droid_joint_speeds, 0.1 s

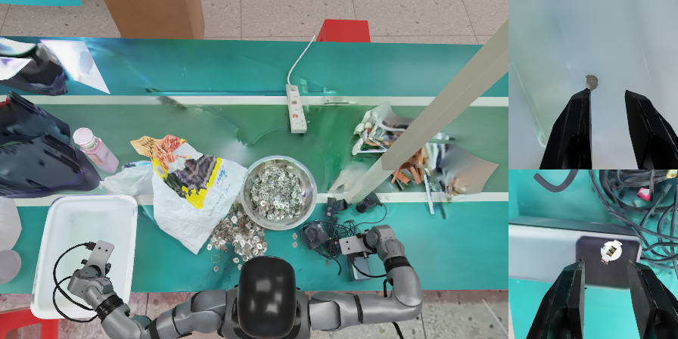R joints -26 -94 44 0 7 -10 62, 189 -307 78, -6 8 -100, 98 20 -4, 30. L joints 37 70 51 24 -7 21 -63, 102 499 109, 35 15 -92, -26 -93 -25, 25. Camera 26 46 1149, 37 0 -93, 4 -100 2

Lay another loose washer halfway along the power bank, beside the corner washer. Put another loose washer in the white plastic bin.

[0.09, -0.26, 0.04, -0.69, -0.21, 0.06, 0.00, 0.62, 0.05, -0.29, 0.06, -0.68, -0.32, -0.61, -0.71, 0.69]
